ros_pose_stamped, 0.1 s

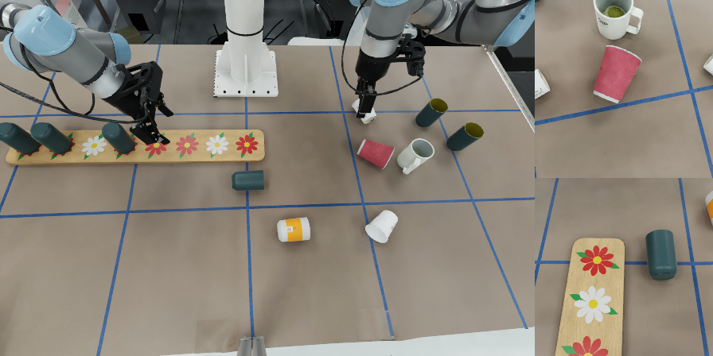R 446 -211 244, 1 40 -92, 100 -1 0, 88. L 396 317 269, 9 12 -99, 98 -20 7, 88. Camera 856 3 810, -41 7 -91, 6 100 5
right_pose: {position: {x: 0.4459, y: -0.2114, z: 0.2438}, orientation: {x: -0.694, y: -0.691, z: -0.144, w: 0.141}}
right_gripper: {position: 0.0876}
left_pose: {position: {x: 0.3963, y: 0.3167, z: 0.2689}, orientation: {x: -0.772, y: -0.631, z: -0.076, w: 0.018}}
left_gripper: {position: 0.0876}

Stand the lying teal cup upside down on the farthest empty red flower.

right_pose: {position: {x: 0.4846, y: -0.1521, z: 0.1798}, orientation: {x: -0.687, y: -0.686, z: -0.175, w: 0.164}}
right_gripper: {position: 0.0874}
